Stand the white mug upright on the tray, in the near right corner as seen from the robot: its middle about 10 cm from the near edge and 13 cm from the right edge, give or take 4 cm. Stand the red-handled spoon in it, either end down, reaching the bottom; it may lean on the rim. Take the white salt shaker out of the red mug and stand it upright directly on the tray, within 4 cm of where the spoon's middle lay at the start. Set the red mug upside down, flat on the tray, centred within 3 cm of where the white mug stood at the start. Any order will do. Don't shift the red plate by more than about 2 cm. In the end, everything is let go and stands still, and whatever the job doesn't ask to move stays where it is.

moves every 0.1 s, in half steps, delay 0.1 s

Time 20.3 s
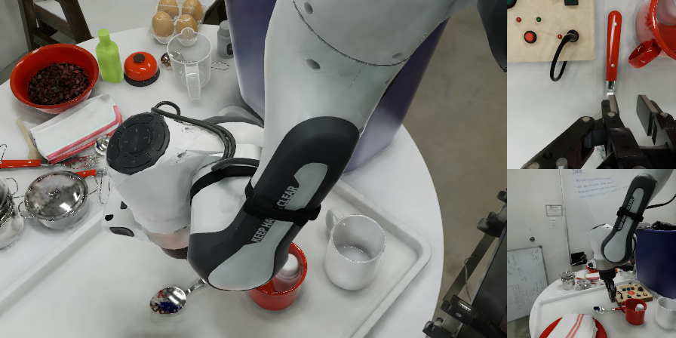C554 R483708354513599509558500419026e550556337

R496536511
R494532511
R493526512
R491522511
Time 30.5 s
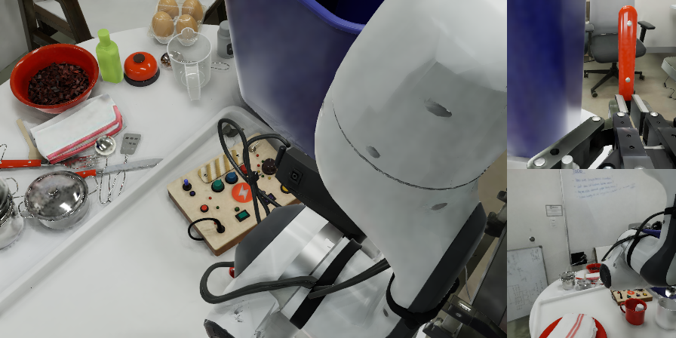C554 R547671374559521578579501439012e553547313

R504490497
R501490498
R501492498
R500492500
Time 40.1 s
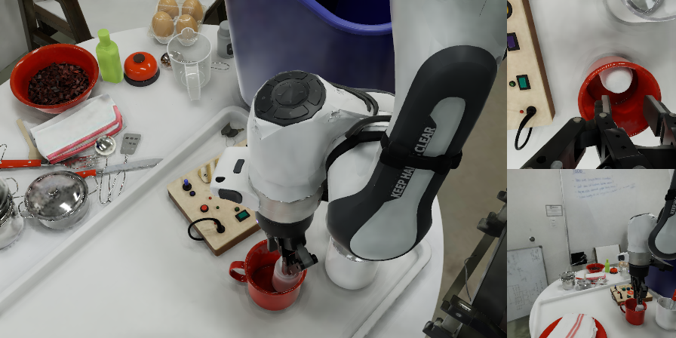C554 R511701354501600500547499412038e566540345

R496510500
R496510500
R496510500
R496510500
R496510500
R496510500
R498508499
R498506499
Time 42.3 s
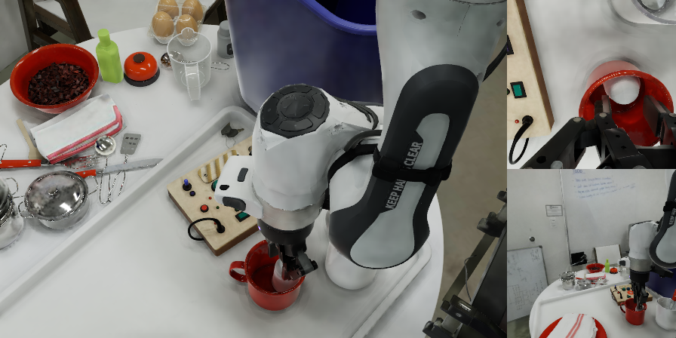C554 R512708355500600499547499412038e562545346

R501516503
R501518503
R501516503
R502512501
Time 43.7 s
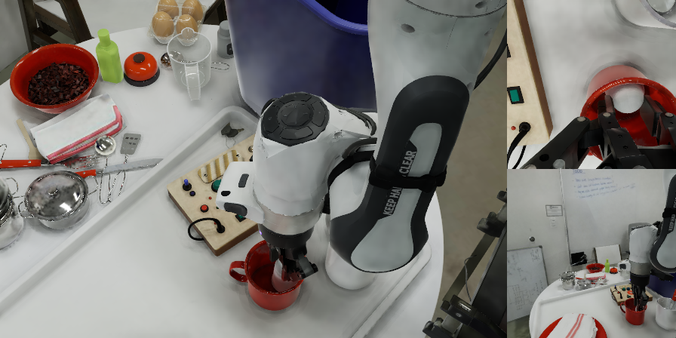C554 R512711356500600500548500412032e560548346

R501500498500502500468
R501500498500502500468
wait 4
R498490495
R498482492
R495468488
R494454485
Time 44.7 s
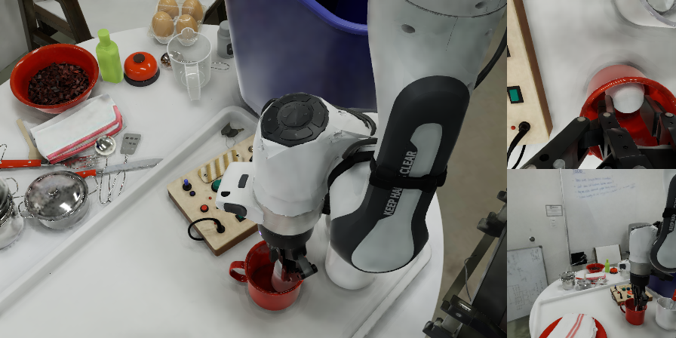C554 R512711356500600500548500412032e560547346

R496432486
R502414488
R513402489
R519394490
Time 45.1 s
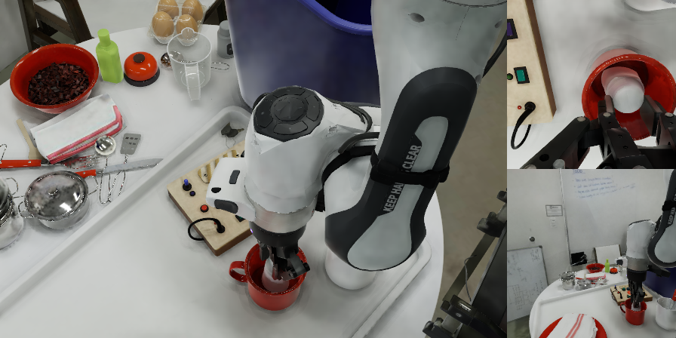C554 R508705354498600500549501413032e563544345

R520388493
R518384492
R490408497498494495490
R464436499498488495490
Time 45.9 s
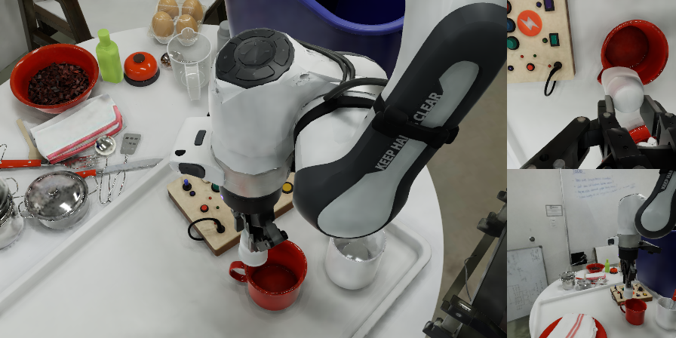C554 R498685355498600503553503415032e573534341

R413530500494484494490
R416548499494484494490
R426554498494486494490
R448574499496490495490
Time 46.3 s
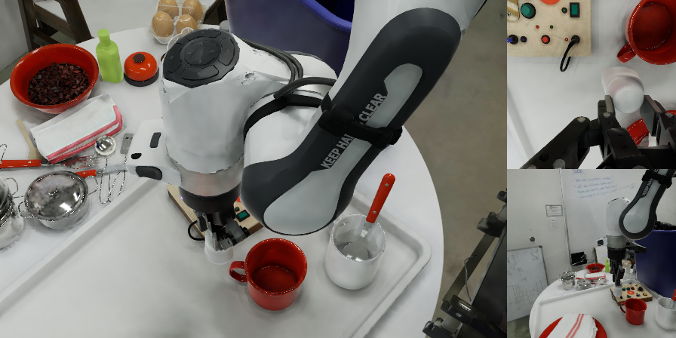C554 R486687355498600502559503419032e567539344

R470584501496492495490
R485586503497494496490
R489564503499494497490
R489552503
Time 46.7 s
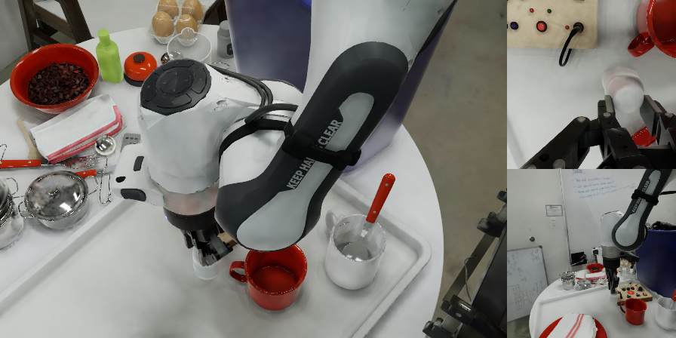C554 R482699355500600500561500421032e560548346

R487542502
R488536500
R490532501
R493524501
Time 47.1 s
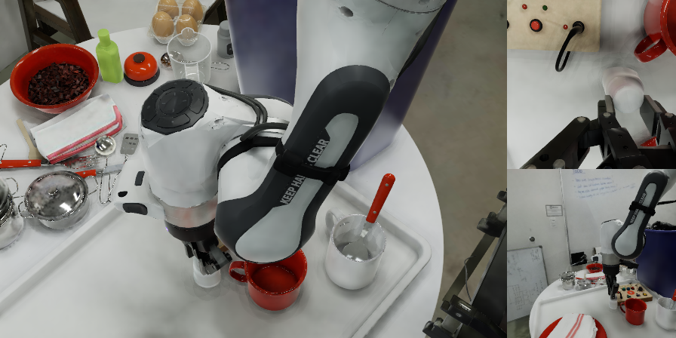C554 R482705355501600500562500421032e556553347

R493520501
R493518501
R493518501
R493520501
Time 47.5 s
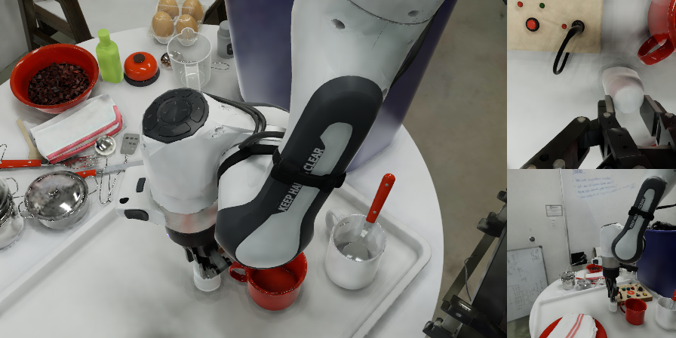C554 R482709355501600500562500422032e555556348

R495520502
R495516502
R495510502499500502526
R494506499499500502526
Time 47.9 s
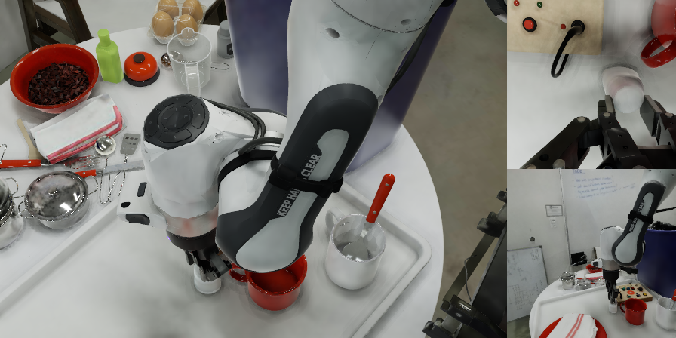C554 R482711356501600500562500422032e554558348

R494502499499500502526
R496500500500500500518
R496500500500500500508
hold
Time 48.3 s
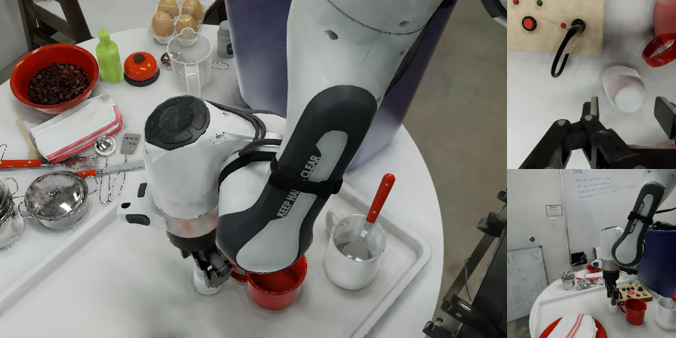C554 R481711356500600500562500422058e553558348

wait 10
R502488501
R502478501
R502462501504496497531
R504448500506492497531
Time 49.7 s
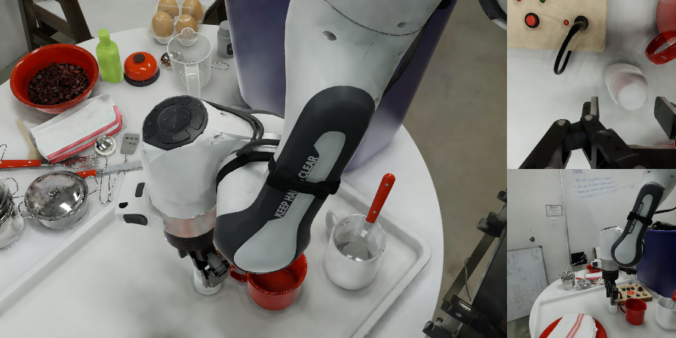C554 R480711356499600500562501422060e553558347

R511434497516482493528
R518426496524474490518
R534434492532468488508
R549444486537466486500
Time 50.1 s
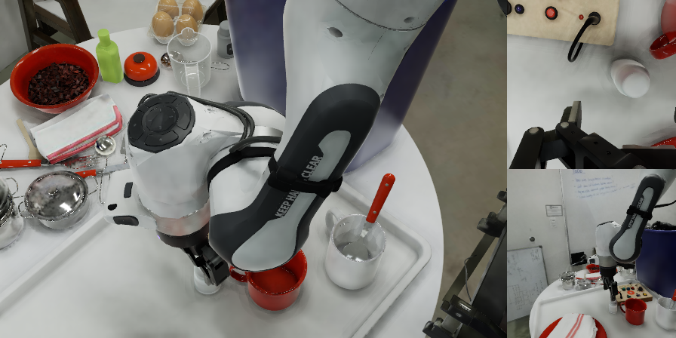C554 R479705356501600508569505428089e554554343

R561460481537466486500
R568472480537466486500
R570478481537466486500
R570482484537466486500
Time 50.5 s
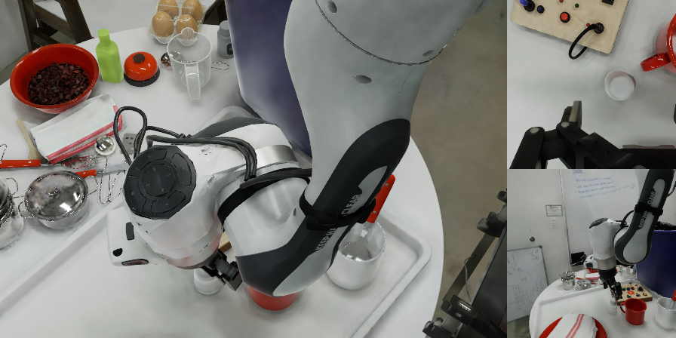C554 R483702353504596527582513444088e553550331

R569482483536466488500
R567480482536466488500
R567480482536466488500
R566478484536466488500
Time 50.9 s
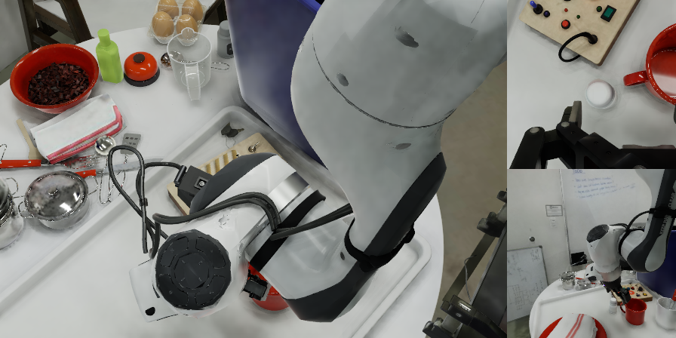C554 R491702351502589546592517464088e552548319

R564478483536466488500
R564480483536466488500
R562480482536466488500
R562482484536466488500
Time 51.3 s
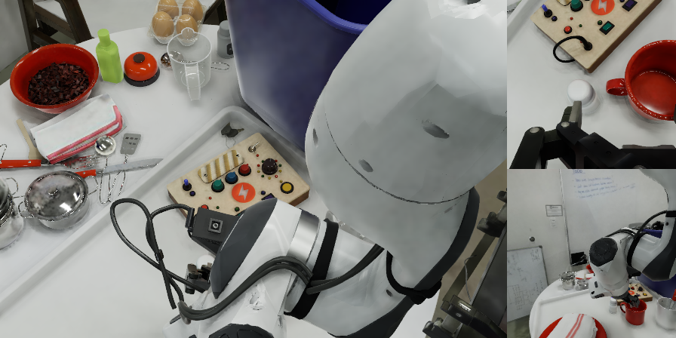C554 R497701348497578562598516486088e553548309

R562486484536466488500
R561490485536464488500
R561494485535464487500
R557496488534468489500
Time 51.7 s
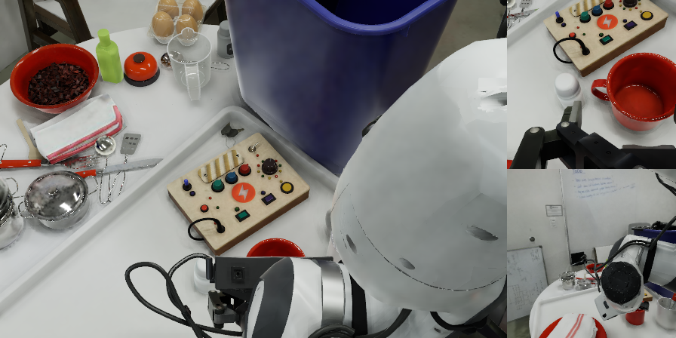C554 R504700345488565575599511507088e554549299

R545496493525476491500
R539500496522480494500
R534500500517482494500
R533502502515484494500
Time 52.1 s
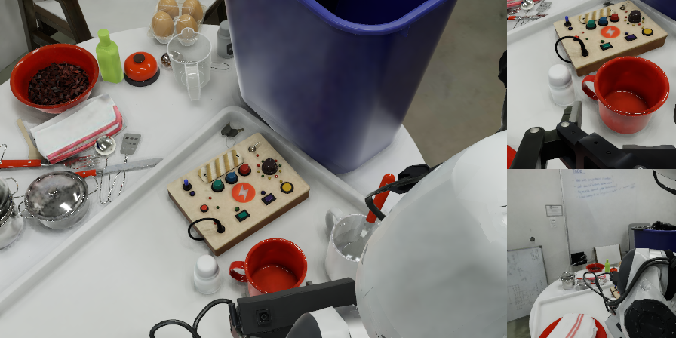C554 R509700342479555581597504522088e555551292

R528506507512490495500
R523510508506494497500
R519514511504496497500
R515514510
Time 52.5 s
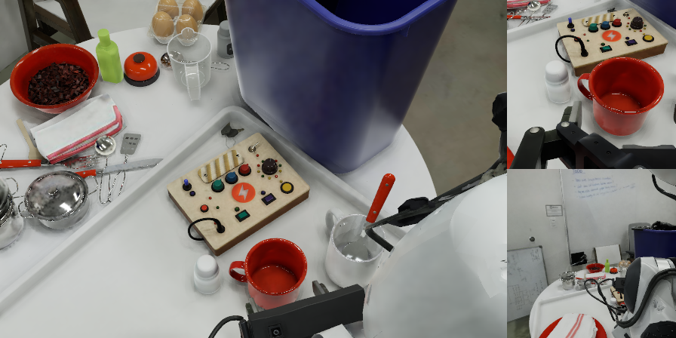C554 R511701342475551583596501528088e554553289

R513510509
R511506506
R507502504
R507502504
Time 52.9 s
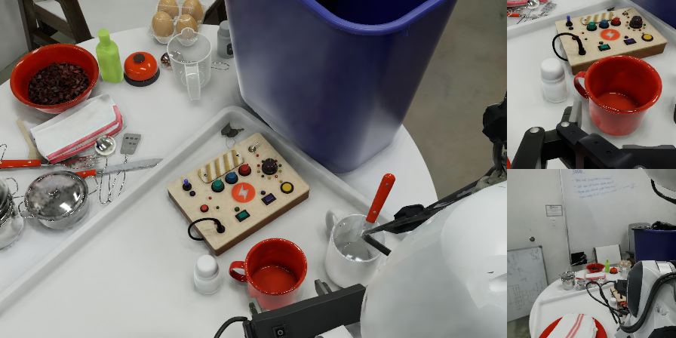C554 R512702343475550583596501529088e554555288

R508500502
R508500502
R508502502
R508502502
R508502502
R510502503
R510502503
R510500503
R508500502
R508500502
R505508507
R503514515
R500524521
R497532526
R495538529
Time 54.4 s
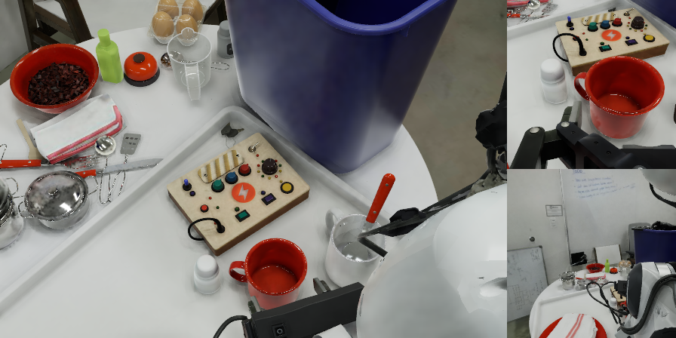C554 R511704345474550583596501529088e553556288

R495540529
R497540530
R498538529
R498536529
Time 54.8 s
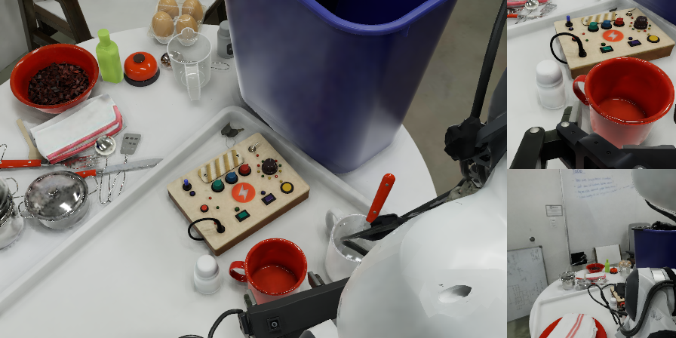C554 R510707349474548584596501529088e550561289

R499536527
R501528519
R502528517
R501526514
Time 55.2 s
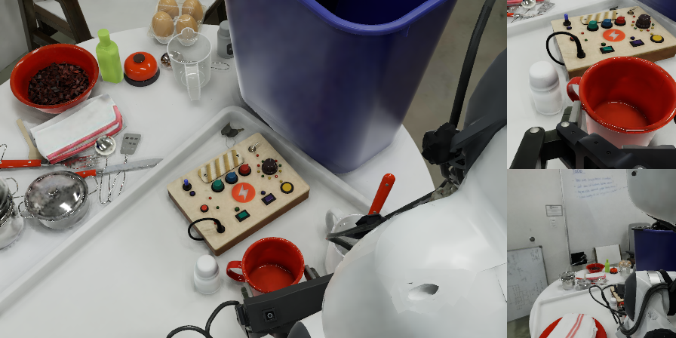C554 R508710353474548584596500529088e548564290

R503524515
R505522512495502497500
R505522512495502497500
R505522512495502497500
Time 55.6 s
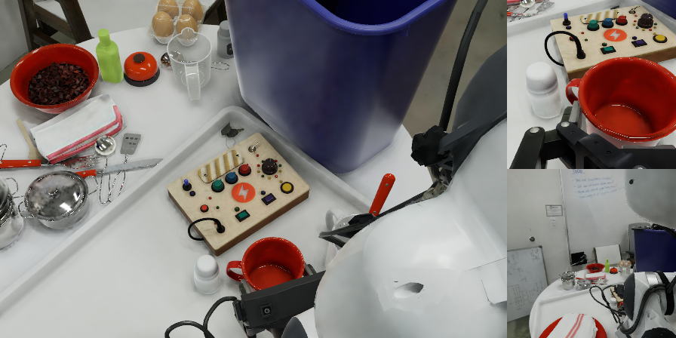C554 R508712355474548584596500530088e547566291

R504524514495502497500
R505522512494502499500
R507518508492502498500
R509516505492502498500
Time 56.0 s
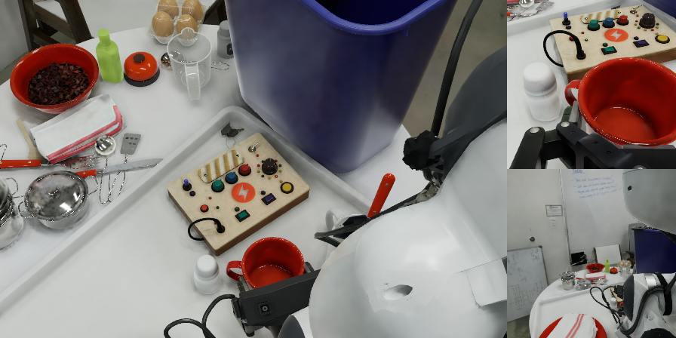C554 R507713357474547584595500530088e546568291

R510514503493502496500
R509512500495502497500
R509512500495502497500
R509512500495502497500
R509512500495502497500
R509510500495502497500
R509510500495502497500
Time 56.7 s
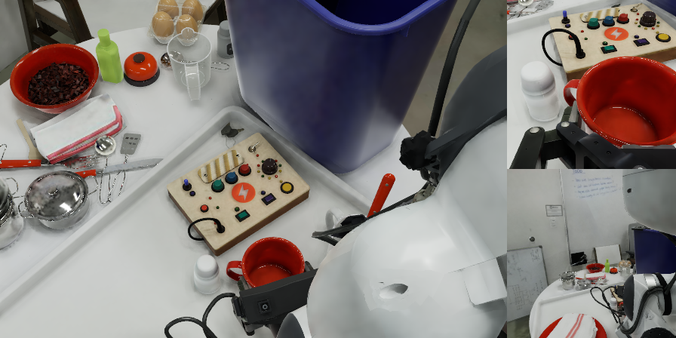C554 R507714357474548584595500530088e545568291

R506506501
R505504498
R504504497
R504504497
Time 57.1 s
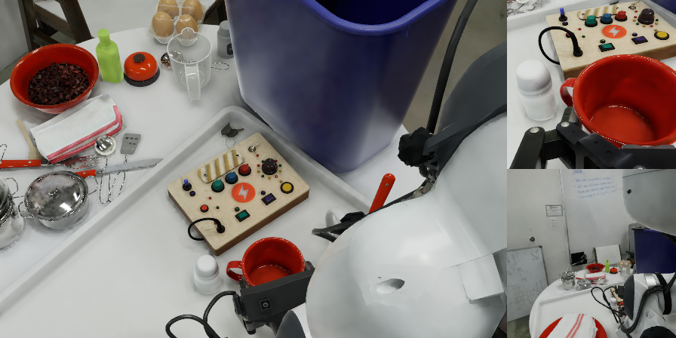C554 R508715357474549584596500529088e545568292

R504504497
R504504497
R504504497
R504502497
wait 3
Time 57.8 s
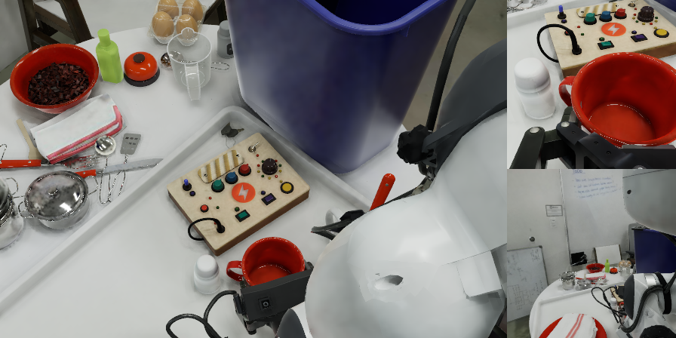C554 R508715357475549583596500529088e545568292

hold
R501498498498500499460
R500498500498500499460
R500498500500502500460
R500498500500502500460
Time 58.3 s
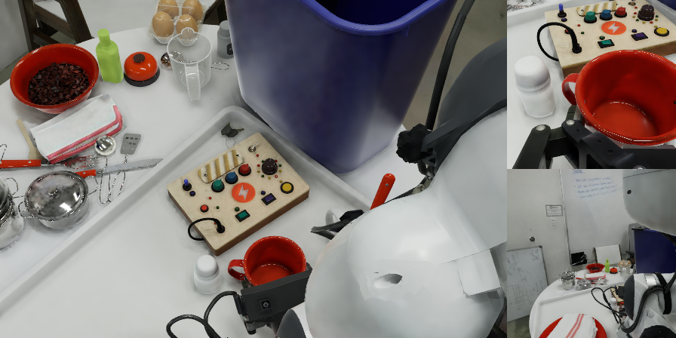C554 R508715357475550583596500529082e545568292

R500498500500502500460
R500498500500502500460
hold
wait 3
R504486500
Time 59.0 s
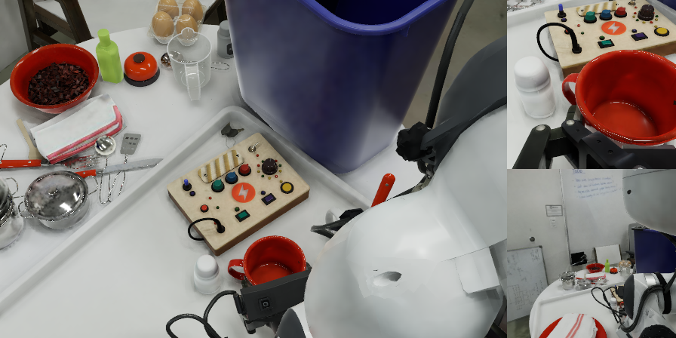C554 R508715357475550583596500529082e545568293

R509474500
R512458500498502499490
R517442498496502500490
R518430492483506498490
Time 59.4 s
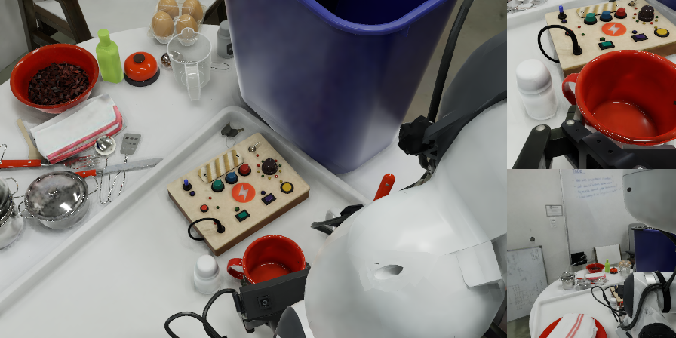C554 R508714357475550583596501528082e546566294

R518426485472508496490
R513434480462512495490
R513446480455514494490
R514462478453516495490
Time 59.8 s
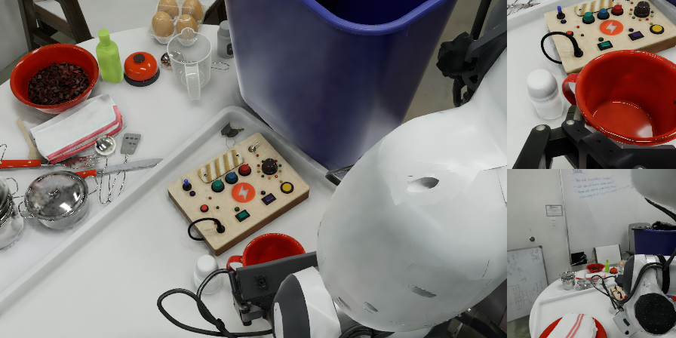C554 R508708354479562576597504524082e549557299

R517476477451516494490
R518486476451516494490
R518492471451516494490
R516496468453516495490
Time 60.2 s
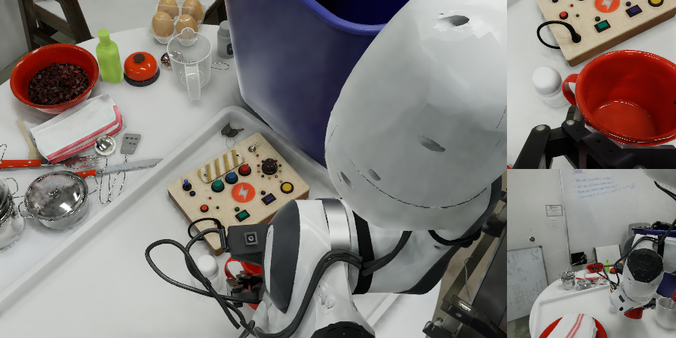C554 R507706351486580558599508514082e553548310

R514498467453516495490
R513498464453516495490
R512498466453516495490
R514498467455514495490
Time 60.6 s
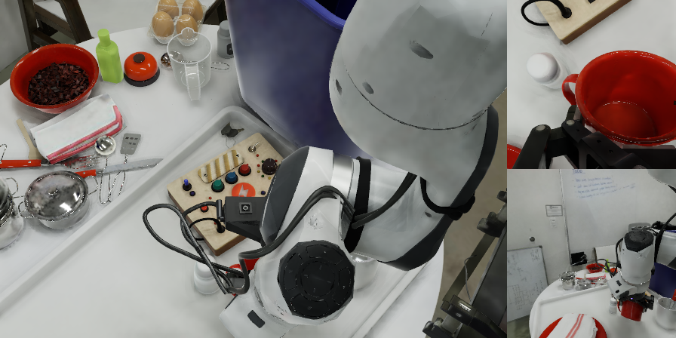C554 R507707347491592537600508503082e554546321

R515498469457512495490
R515498469459510496490
R517498468462510495490
R518498467462510495490
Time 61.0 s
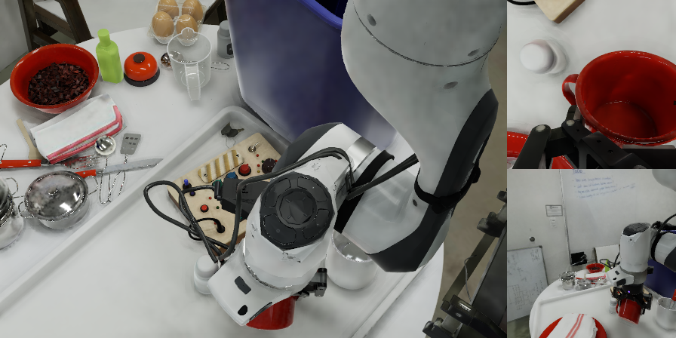C554 R506708344495598517600506493082e557546334

R518498467462510495490
R519502465462510495490
R521510466461510492490
R522516460458510493490
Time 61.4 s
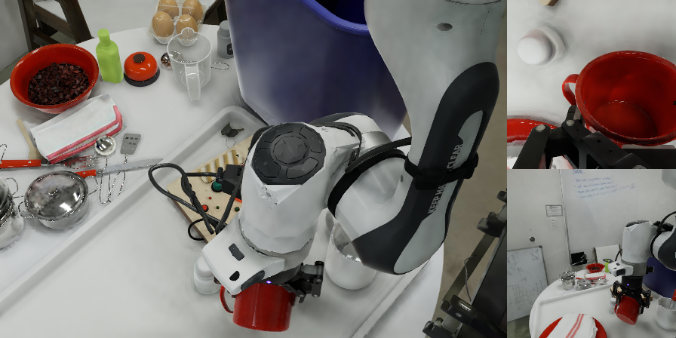C554 R505706341495600498599505486082e563547350

R521520454456510492490
R518524451452512492490
R515526449450512491490
R508532452454510493490
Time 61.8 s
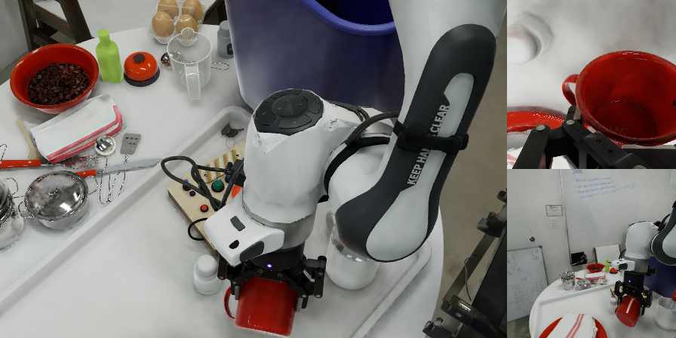C554 R506706339495597478598500478082e572552366

R505538455459508496490
R503546458468504496490
R503546458478502495490
R503542461483500493490
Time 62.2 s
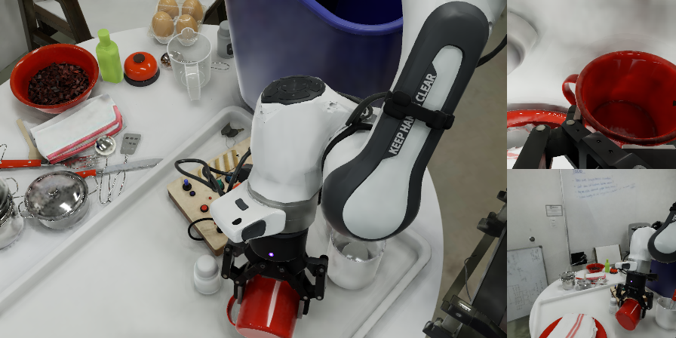C554 R507709337493592462596496473082e580561379

R502534463488498493490
R507530467492496493490
R509528471494496494490
R513530473495496493490
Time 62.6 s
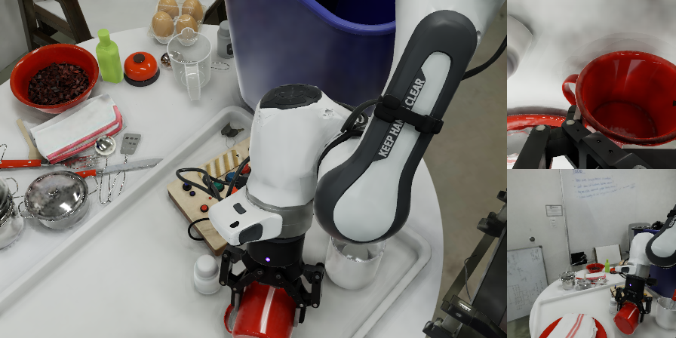C554 R506713336493590458596495472082e580567382

R514532474495496493490
R514530475497494494514
R515528476497494494507
R515524476497494494507
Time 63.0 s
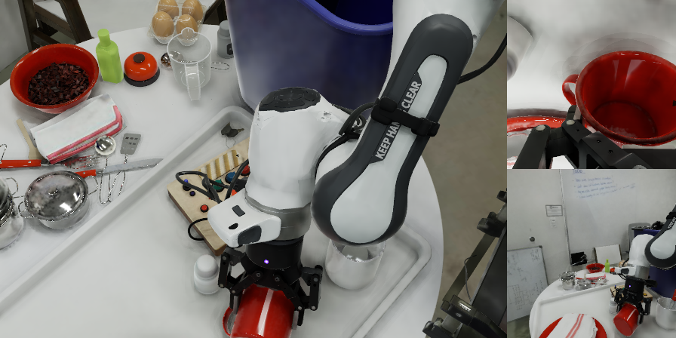C554 R505714335492590457596495471085e579569382

R517522477498494492500
R518522476498494492500
R518522476498494492500
R519522474498494492500
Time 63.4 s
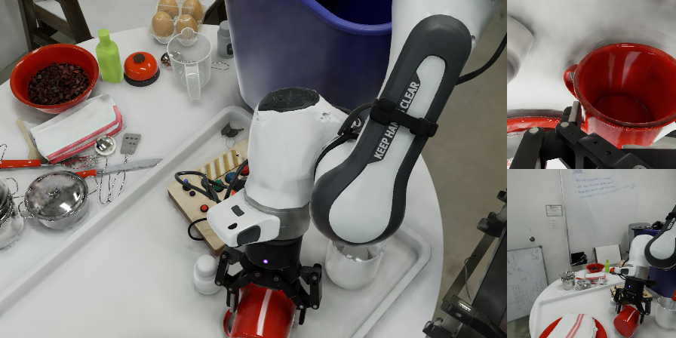C554 R505714335492590457596495472089e579569382

R519522474498494492500
R519522474498494492500
R519522474498494492500
R519522474498494492500
R516520479499496493500
R509514487
R506508494
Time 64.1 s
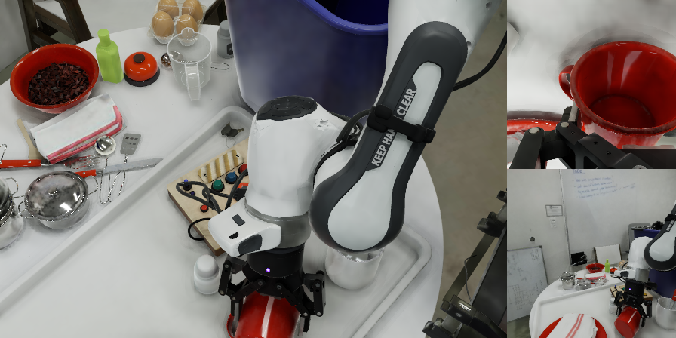C554 R507716333495590456596492474089e578570382

R503502499
R504502502
R503500504
R503500504
R504500502
R504500502
R504500502
R504500502
R504500502
R504500502
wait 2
R507492499
R512484495
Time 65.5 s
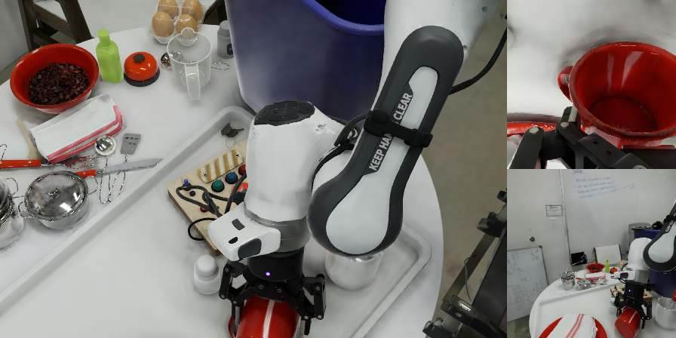C554 R507717332496590456596491474089e577570381

R509472491503500499500
R508460486505500498500
R506450485513500498500
R504446484518500496500
R504452489529500493500
R506462494537500491500
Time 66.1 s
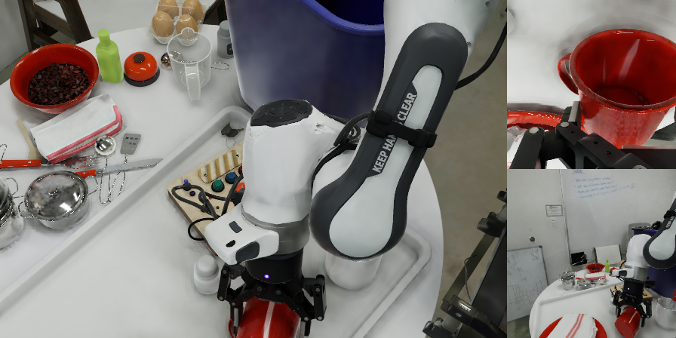C554 R507713330498591459596491475089e574565377

R506472501546500491500
R504476505550500493500
R502478508550500496500
R502478508550500496500
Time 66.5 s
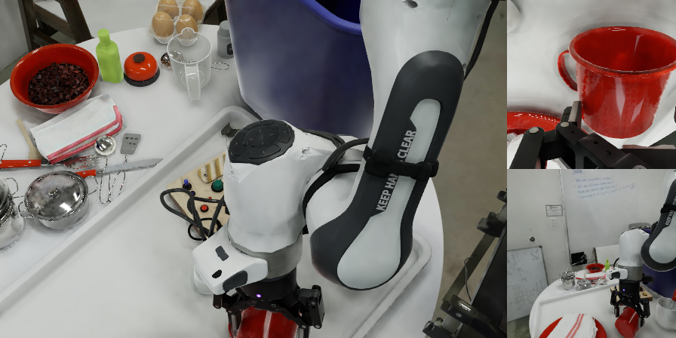C554 R506712330505597478596490474089e565555361

R506480510550500496500
R506484510551500494500
R509486512554500493500
R507488513557500492500
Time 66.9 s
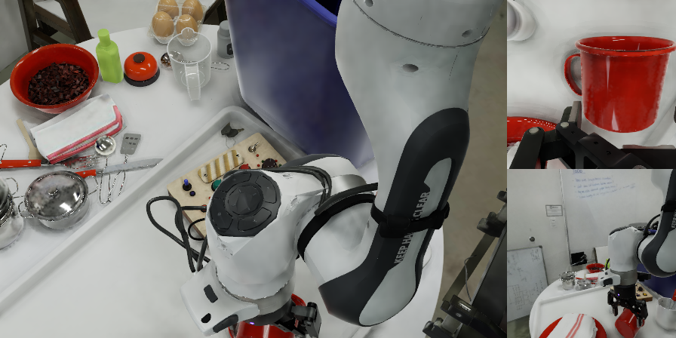C554 R506710330509600503596493474089e557549340

R503490515558500491500
R500494516558500491500
R498496517558498491500
R497500519557498492500
